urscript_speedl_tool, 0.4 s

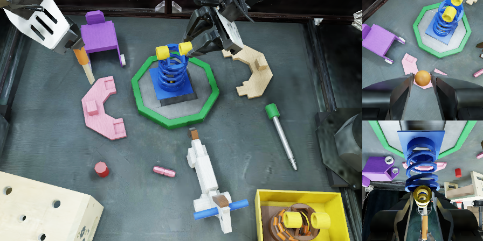R 38 528 433, -70 68 -21, 28 0 -96, 28. L -169 427 362, 37 87 33, 69 -2 -72, 19. Camera 699, 4 90 44, 100 -5 0

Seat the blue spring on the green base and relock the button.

speedl(in_tool([0.002, 0.003, -0.001, -0.01, 0.01, 0.02]), a=5) # right
rq_move(255) # right
speedl(in_tool([0.000, 0.000, 0.000, 0.00, 0.00, 0.00]), a=5) # left
rq_move(255) # left
